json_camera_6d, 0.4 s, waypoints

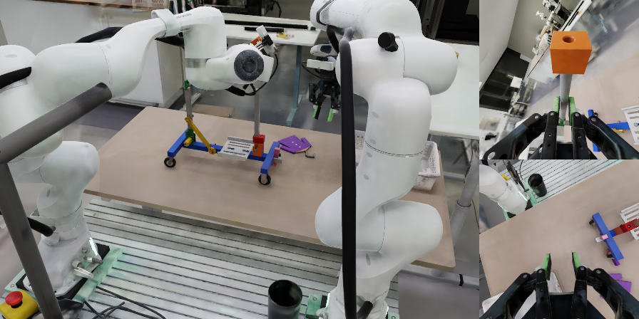R 249 -128 1272, -26 96 7, -79 -26 56, 37. L -30 -291 1252, -15 -26 95, 56 78 30, 13. Camera 829, 0 -83 -55
{"right": {"position": [0.249, -0.128, 1.272], "rotation": [-0.559, -0.090, -0.824, -0.786, -0.259, 0.561], "gripper": 0.037}, "left": {"position": [-0.030, -0.291, 1.252], "rotation": [0.819, -0.574, -0.030, 0.555, 0.777, 0.296], "gripper": 0.013}}

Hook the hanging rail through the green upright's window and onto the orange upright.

{"right": {"position": [0.249, -0.128, 1.272], "rotation": [-0.559, -0.090, -0.824, -0.786, -0.259, 0.561], "gripper": 0.037}, "left": {"position": [-0.041, -0.280, 1.260], "rotation": [0.810, -0.585, -0.048, 0.569, 0.761, 0.312], "gripper": 0.000}}
